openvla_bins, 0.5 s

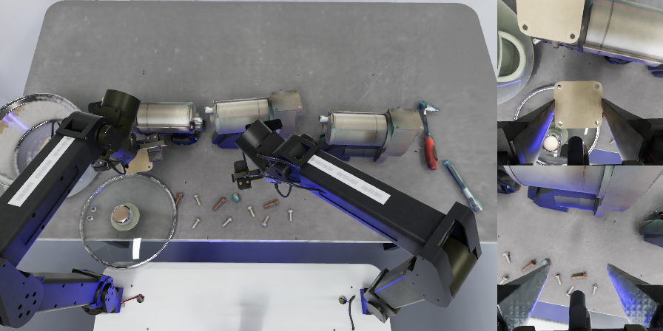R 46 13 786, -6 6 100, 98 -19 7, 83. L -259 -20 785, -6 12 99, 98 -19 8, 70. Camera 861, 0 -35 -94

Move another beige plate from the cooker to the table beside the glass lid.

128 128 128 128 128 128 241 173 134 162 127 128 131 160
